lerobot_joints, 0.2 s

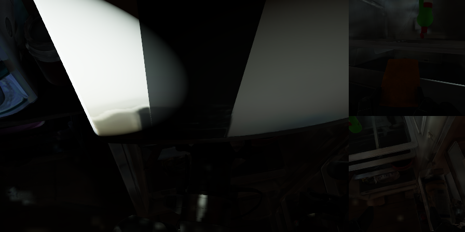R joints -6 -91 -11 -168 -7 106 -9, 243 -309 256, 48 0 -88, 0 -100 0, 89. L joints 20 -85 -86 -161 -54 190 147, 383 -77 334, 99 -8 8, 8 100 -1, 61. Camera 35 -14 1091, 39 2 -92, 6 -100 0
{"right_j1.pos": -5.9, "right_j2.pos": -91.1, "right_j3.pos": -10.5, "right_j4.pos": -168.4, "right_j5.pos": -6.8, "right_j6.pos": 105.6, "right_j7.pos": -8.6, "right_grip.pos": 100, "left_j1.pos": 20.0, "left_j2.pos": -85.0, "left_j3.pos": -86.5, "left_j4.pos": -161.0, "left_j5.pos": -53.6, "left_j6.pos": 190.3, "left_j7.pos": 147.4, "left_grip.pos": 68}

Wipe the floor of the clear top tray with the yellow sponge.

{"right_j1.pos": -5.9, "right_j2.pos": -91.1, "right_j3.pos": -10.5, "right_j4.pos": -168.4, "right_j5.pos": -6.8, "right_j6.pos": 105.6, "right_j7.pos": -8.6, "right_grip.pos": 100, "left_j1.pos": 27.3, "left_j2.pos": -79.5, "left_j3.pos": -87.0, "left_j4.pos": -158.9, "left_j5.pos": -51.5, "left_j6.pos": 196.3, "left_j7.pos": 147.8, "left_grip.pos": 24}
